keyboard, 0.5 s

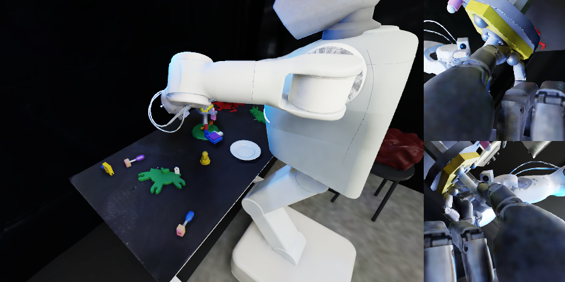R -1 428 916, -37 50 -78, 90 1 -43, 18, tips -45 -80 199, -42 -106 198, -26 -75 100, -5 -78 93, 13 -85 83. L -63 457 892, 58 70 42, -57 -2 82, 13, tips -40 85 193, -40 106 194, -25 77 99, -4 79 94, 15 84 84. Camera 622, 0 62 79, 100 0 0

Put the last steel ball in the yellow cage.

R> z2 L> a1 r2 w1 z8 thumb -2 -3 1 index -1 2 1
